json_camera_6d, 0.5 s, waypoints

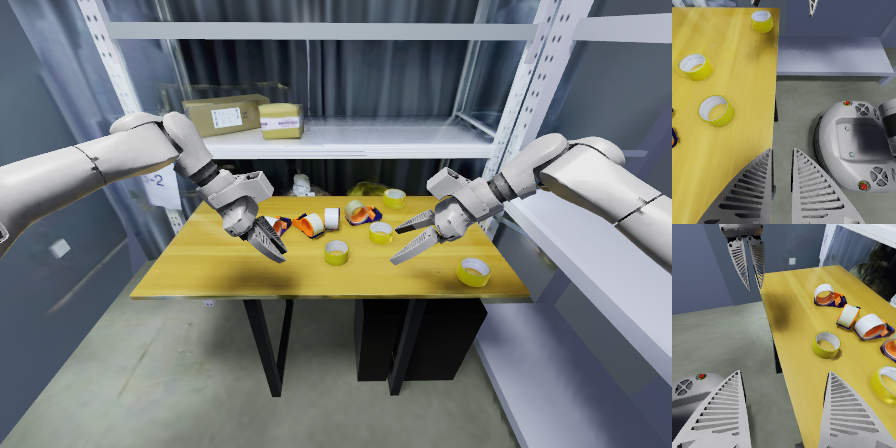R 153 50 670, -67 48 57, 27 -56 78, 109. L -139 74 677, 50 70 51, 2 58 -81, 24. Base. Camera 648, 0 -82 -58
{"right": {"position": [0.153, 0.050, 0.670], "rotation": [-0.694, -0.677, -0.246, 0.271, -0.562, 0.781], "gripper": 0.109}, "left": {"position": [-0.139, 0.074, 0.677], "rotation": [0.867, -0.417, -0.271, 0.024, 0.580, -0.814], "gripper": 0.024}, "base": [0.000, 0.000, 0.000]}

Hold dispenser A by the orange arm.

{"right": {"position": [0.153, 0.050, 0.670], "rotation": [-0.694, -0.677, -0.246, 0.271, -0.562, 0.782], "gripper": 0.108}, "left": {"position": [-0.139, 0.074, 0.677], "rotation": [0.867, -0.417, -0.272, 0.024, 0.580, -0.814], "gripper": 0.024}, "base": [0.025, 0.002, 0.000]}
